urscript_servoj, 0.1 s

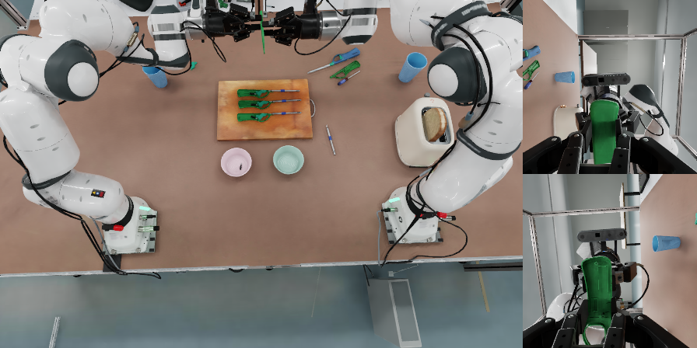R joints 30 22 -4 -110 110 108 -42, 534 -8 357, -1 100 0, -3 0 -100, 32. L joints -14 26 -15 -106 -103 114 45, 562 15 356, 1 -100 1, 0 1 100, 33. Camera -230 25 1098, 33 0 -94, -4 -100 -1
servoj([0.5282, 0.3788, -0.0694, -1.9279, 1.9146, 1.8797, -0.7408]) # right
rq_move(163) # right
servoj([-0.2357, 0.4482, -0.2632, -1.8514, -1.8061, 1.9835, 0.7838]) # left
rq_move(160) # left

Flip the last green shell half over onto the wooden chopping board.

servoj([0.5293, 0.3736, -0.0688, -1.9309, 1.9148, 1.8817, -0.7437]) # right
rq_move(255) # right
servoj([-0.2353, 0.4514, -0.2604, -1.8498, -1.8036, 1.9863, 0.7846]) # left
rq_move(255) # left
